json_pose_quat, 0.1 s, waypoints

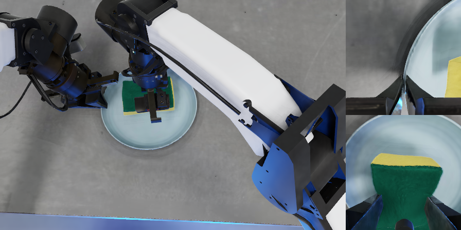R 349 61 55, 3 4 -100, -98 -20 -4, 46. L 337 160 25, 0 -40 -92, 7 -91 40, 3. Camera 69 -2 606, 40 3 -92, 7 -100 0
{"right": {"position": [0.349, 0.061, 0.055], "rotation": [0.024, -0.773, 0.634, 0.000], "gripper": 0.046}, "left": {"position": [0.337, 0.160, 0.025], "rotation": [0.204, 0.978, 0.033, -0.005], "gripper": 0.003}}

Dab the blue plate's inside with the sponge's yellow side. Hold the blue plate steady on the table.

{"right": {"position": [0.347, 0.061, 0.035], "rotation": [0.021, -0.774, 0.633, 0.002], "gripper": 0.001}, "left": {"rotation": [0.201, 0.979, 0.035, -0.005], "gripper": 0.000}}
